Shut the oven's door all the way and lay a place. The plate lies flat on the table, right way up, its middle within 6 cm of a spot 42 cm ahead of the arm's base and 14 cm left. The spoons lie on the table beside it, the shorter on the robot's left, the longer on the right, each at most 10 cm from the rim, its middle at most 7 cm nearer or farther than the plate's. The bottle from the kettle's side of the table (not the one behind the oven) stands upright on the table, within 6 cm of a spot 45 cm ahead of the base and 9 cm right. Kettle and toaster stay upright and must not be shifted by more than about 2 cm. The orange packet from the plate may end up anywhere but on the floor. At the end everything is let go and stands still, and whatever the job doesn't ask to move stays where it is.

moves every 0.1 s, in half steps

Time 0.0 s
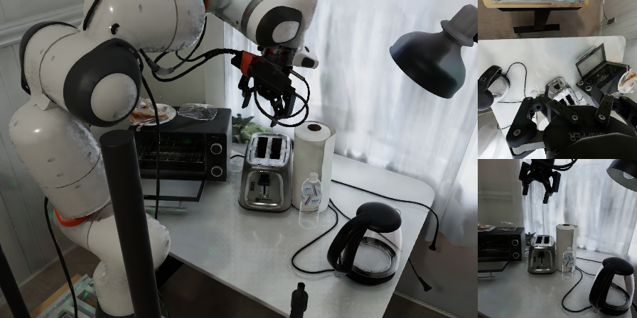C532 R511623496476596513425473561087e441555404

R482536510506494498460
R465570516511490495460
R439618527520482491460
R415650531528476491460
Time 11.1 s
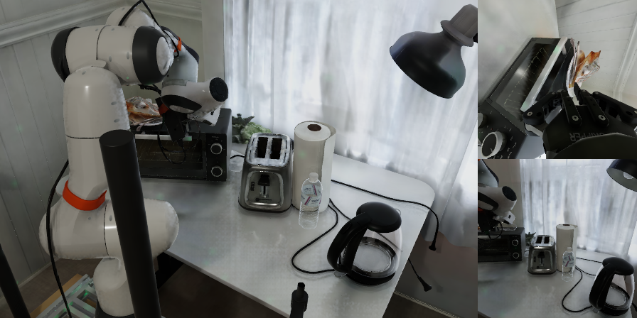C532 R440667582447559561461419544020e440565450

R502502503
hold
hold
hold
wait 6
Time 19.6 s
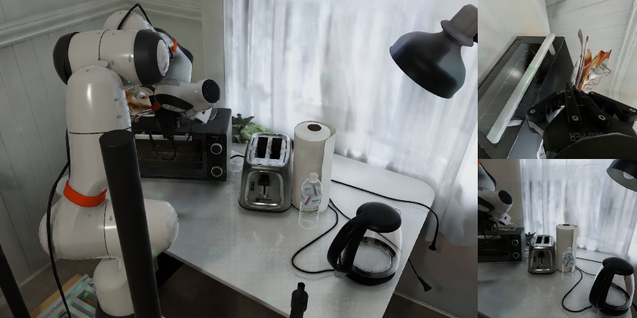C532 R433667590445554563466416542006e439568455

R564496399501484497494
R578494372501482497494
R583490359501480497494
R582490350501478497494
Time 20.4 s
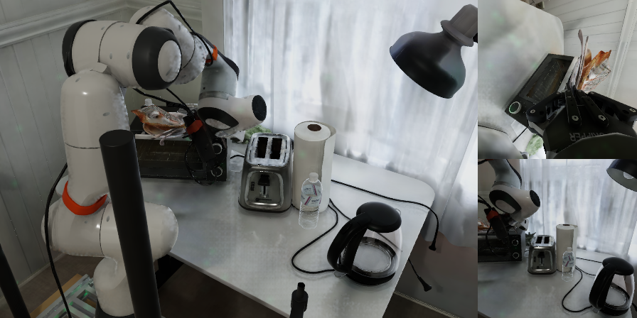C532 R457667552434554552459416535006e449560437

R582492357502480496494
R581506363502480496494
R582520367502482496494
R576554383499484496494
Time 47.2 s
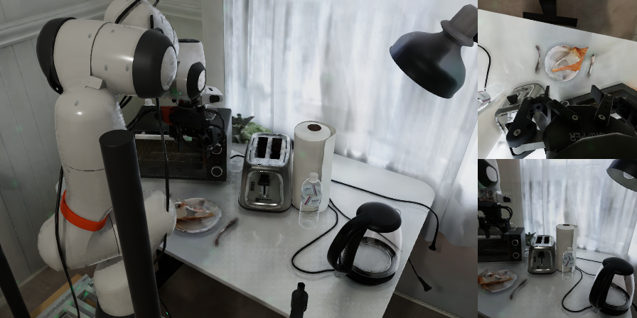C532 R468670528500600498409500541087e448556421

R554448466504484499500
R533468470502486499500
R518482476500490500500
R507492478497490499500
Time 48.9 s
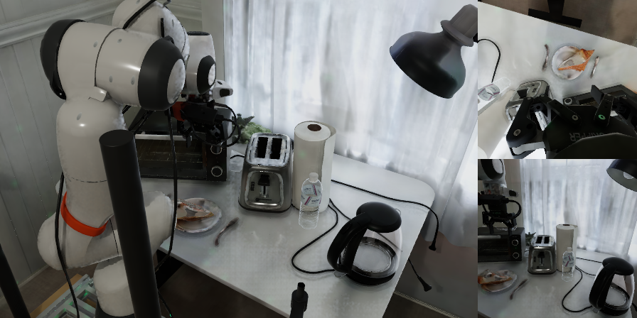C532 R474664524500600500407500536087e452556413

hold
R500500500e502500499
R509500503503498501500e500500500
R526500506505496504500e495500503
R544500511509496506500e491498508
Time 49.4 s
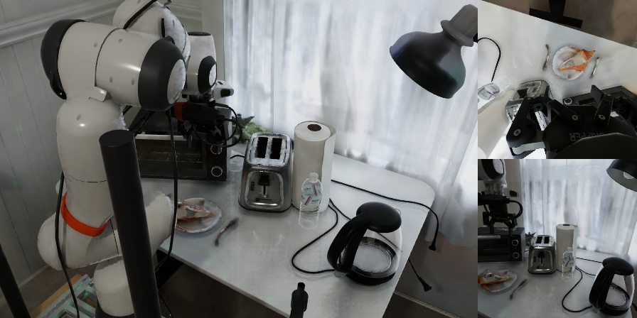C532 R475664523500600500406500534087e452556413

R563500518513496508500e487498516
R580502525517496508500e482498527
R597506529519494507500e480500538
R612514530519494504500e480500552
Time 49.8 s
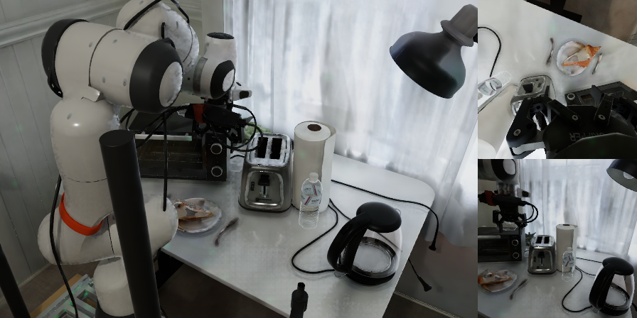C532 R486663523494600508405492530087e451556413

R628518529522494500500e483502564
R643524526522494497500e491504572
R655528518523494494500e498508576
R664532507523494492500e508510576
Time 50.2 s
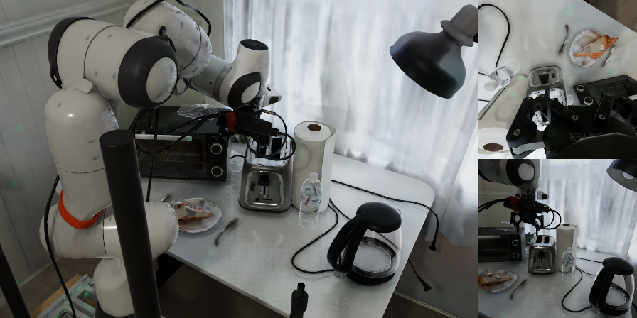C532 R506665523493598519404488525087e450556418

R669534497521496488500e516514576
R670536487520498487500e522516572
R668536478518498483500e530518569
R663538469515500483500e535520563
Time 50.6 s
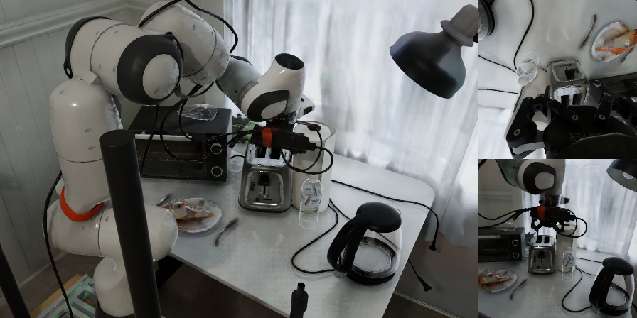C532 R529667518498595530403491521087e453557423

R651540466512502482500e540520555
R633540465510502483500e541520550
R612538470510502486500e541520542
R591536477507502488500e536518539
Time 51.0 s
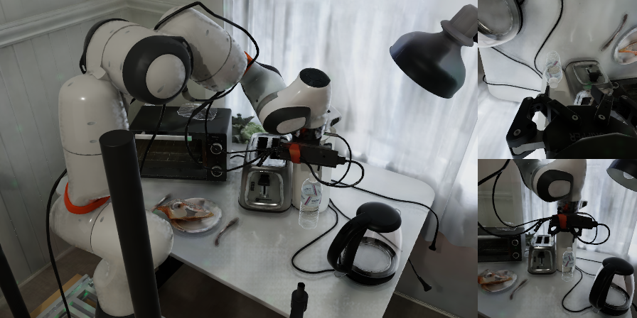C532 R547670510505594535402497521087e456558427

R565530490504502492500e530516533
R543526502504502495500e522512529
R528522513
R520520515
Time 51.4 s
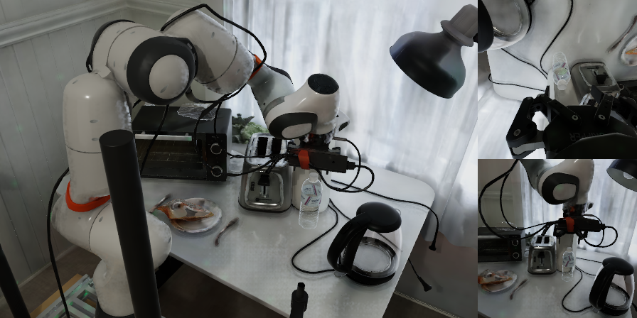C532 R552671508506593536402499520087e458559428

R519520514
R519520511
R520520508
R520522508
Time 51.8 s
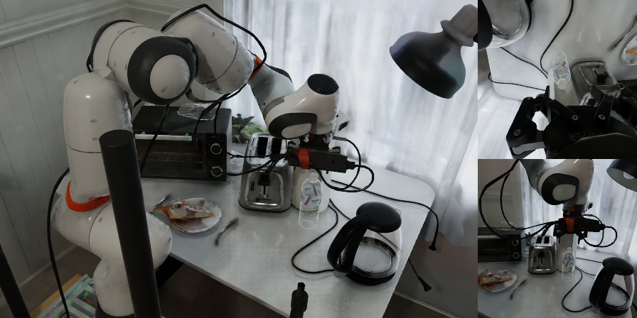C532 R552672509507593537402499520087e458559428

R517520508
R514516507
R513514508
R512512507
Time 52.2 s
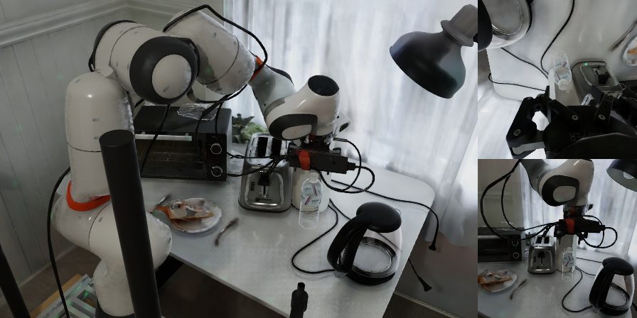C532 R552672509507593537402499520087e459560429

R512512507
R512512507
R512512507
R511512505
R509512503
R508510502
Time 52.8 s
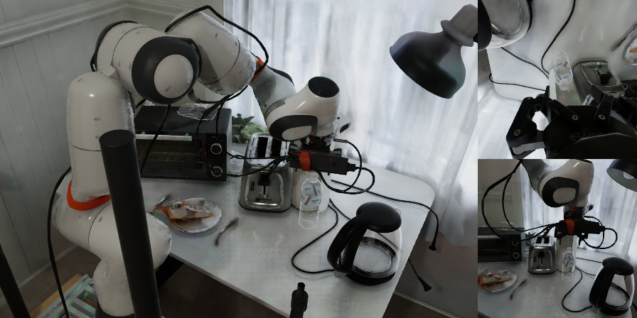C532 R553673509507593537402499521087e459560430

R507506503
R504504502
R504502502
hold
R503502501
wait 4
R505524511
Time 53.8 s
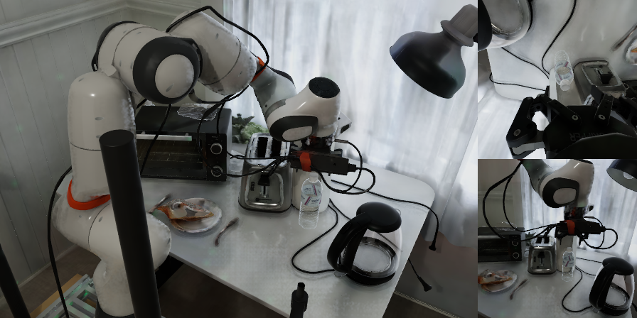C532 R554674510508593537402500521087e460560431

R507546522
R511568531
R515582536
R516582535
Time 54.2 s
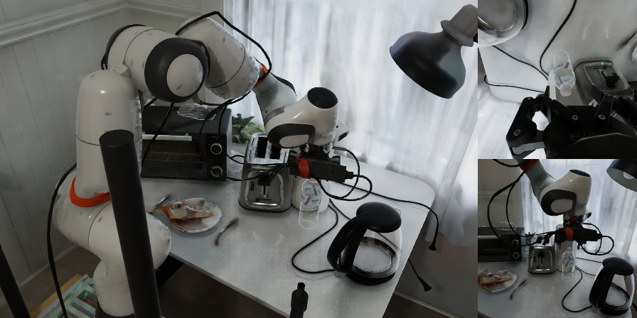C532 R554682513507592537402499522087e463563437

R516578535
R516566530
R514556527
R512542521
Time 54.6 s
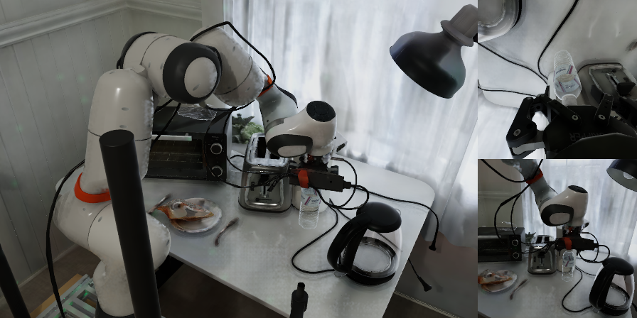C532 R555693517507593537402499522087e467568444

R511532517
R508518512499500498460
R507508507499500498460
R504500507500500500460
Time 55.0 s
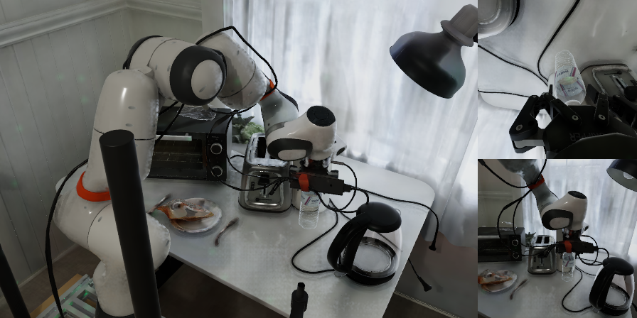C532 R556696519508593536402500522070e469570447

R502498503502500499460
R499496503500500500460
R499498503500500500460
R499498503500500500460
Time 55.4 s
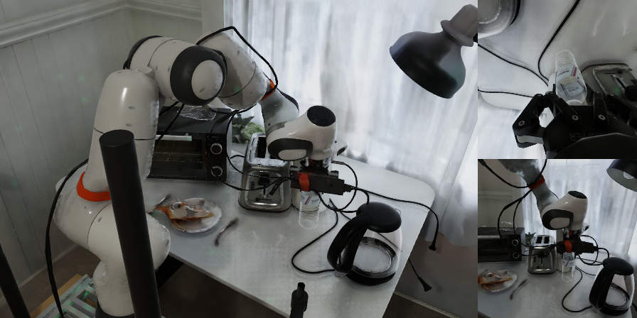C532 R556696519508593536402500522062e469570447

R499498503500500500460
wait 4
R499474498
R497452495
R478434481
R459418468
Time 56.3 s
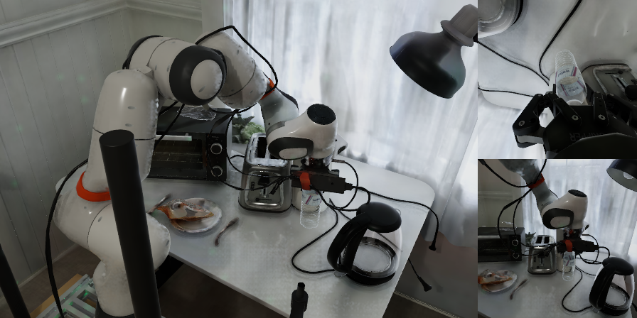C532 R557695519509593536402501521062e468569446

R425422450
R392434433
R370450426
R359460424
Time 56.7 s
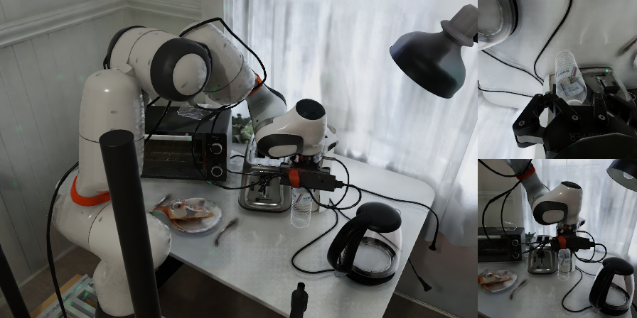C532 R546690512508593535402500521062e462563438

R357466428
R356466433
R361466437
R364464442506502498490
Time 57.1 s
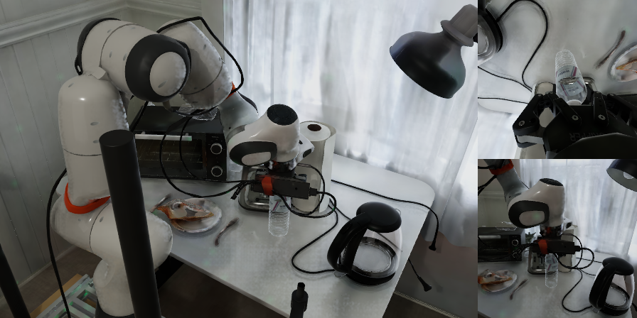C532 R529690504507594534402500521062e454558427

R389478454506502498490
R414492466507502500490
R447504478507502500490
R472512490507504500490
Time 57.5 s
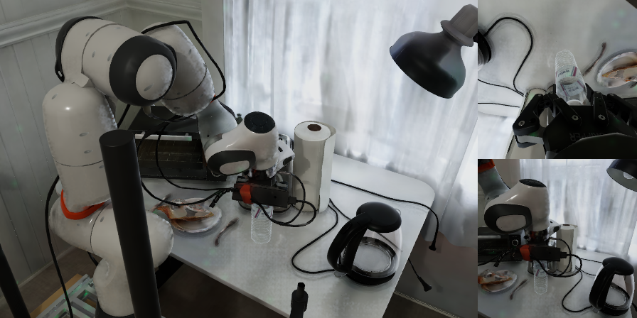C532 R517692498507594534402499522062e450556420

R486508497506502498490
R497508499
R500506500
R503506501
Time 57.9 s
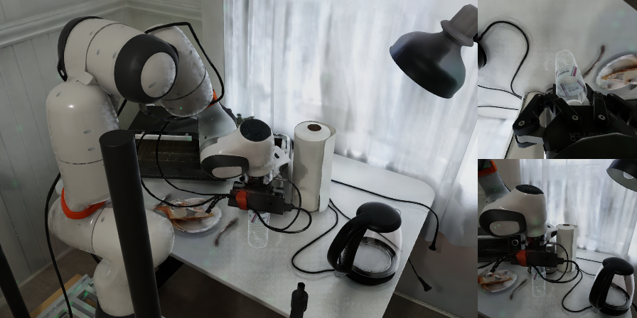C532 R515696497507593535403499522062e450556422

R504500502
R505494504
R505494504
R505494504
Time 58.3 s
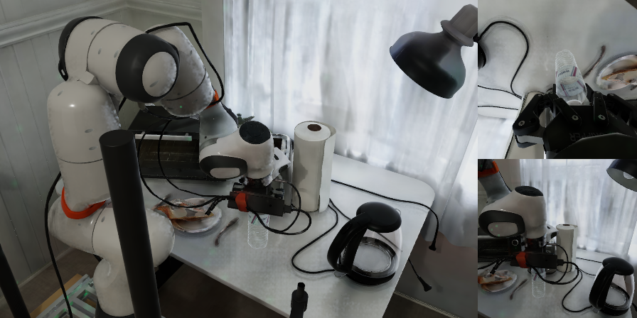C532 R515696497507593536402499522062e450556423

R505494504
R505494504
R505494504
R505494504
R505494504
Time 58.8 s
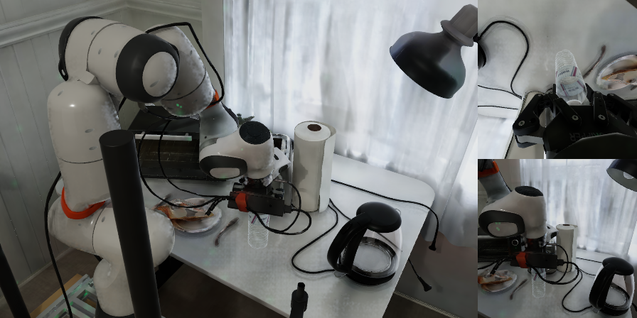C532 R515696497508593536402499522062e450556423

R505494504
R502494503
R502494503
R499494503
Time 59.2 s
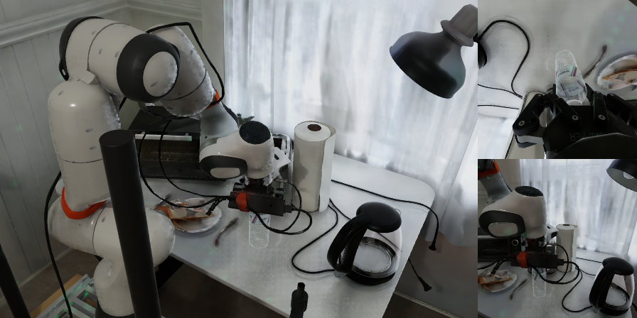C532 R515696498508593536402500522062e450557423

R499494503
R499494503502500499526
R499494503502500499526
R499494503502500499526
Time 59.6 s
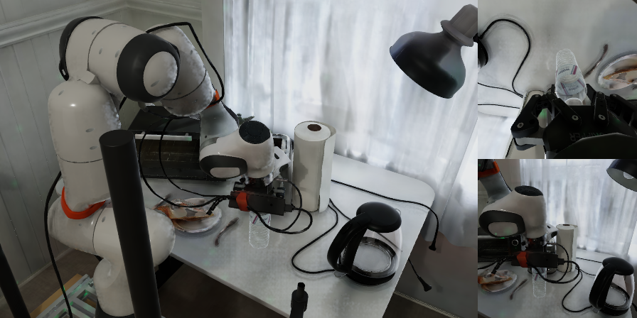C532 R516696498509593536403501522072e450557423

R496496501501500502519
R492502496499500503510
R490504492
R487506492
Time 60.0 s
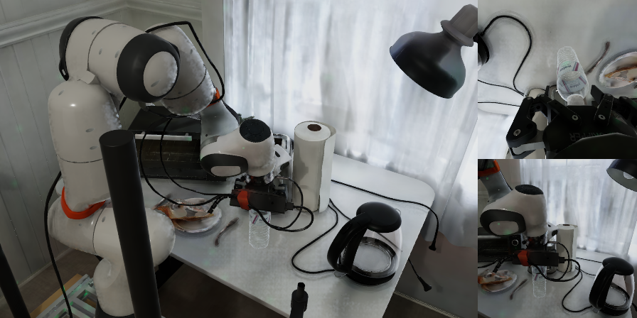C532 R517695499510592537403501522087e450557423

R487506492
R487506492
R487506492
R487506492
R487506492
R487506492
R487488492
R488470493
R492450496
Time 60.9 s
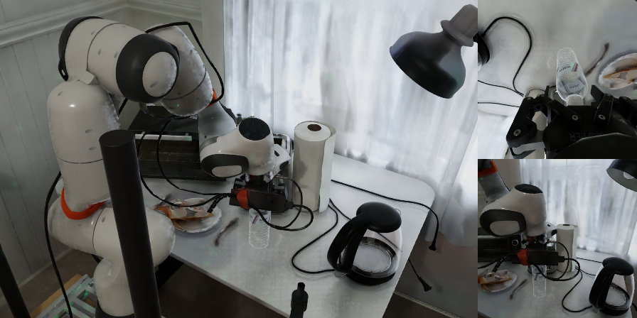C532 R517694499510593535402502522087e450556422

R491434494
R490414492
R486398490
R486394490
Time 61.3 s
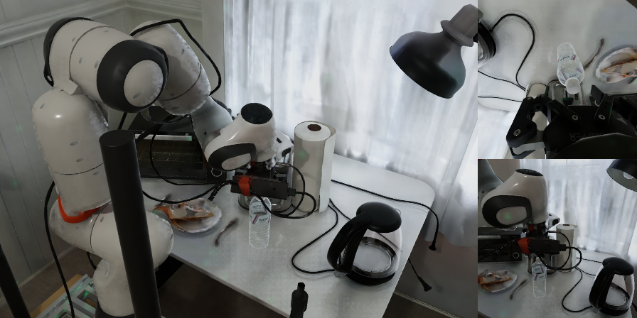C532 R517684500509593536402501521087e446555413

R487396487
R487414485
R488432486
R491458487
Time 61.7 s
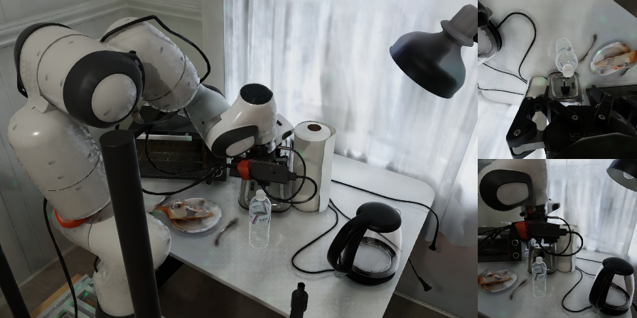C532 R516671499509592538402500521087e440555403

R493476490
R496490491
R496496491
R496498491
R497498492
R497498492
R497498492
R499498491
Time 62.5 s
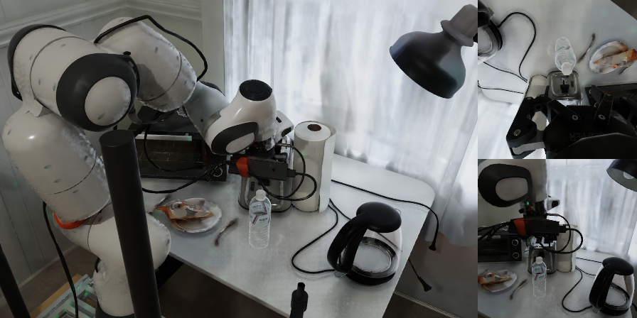C532 R516670499508592538402500521087e438555401

R499498491
R497496492
R498496494
R498496494
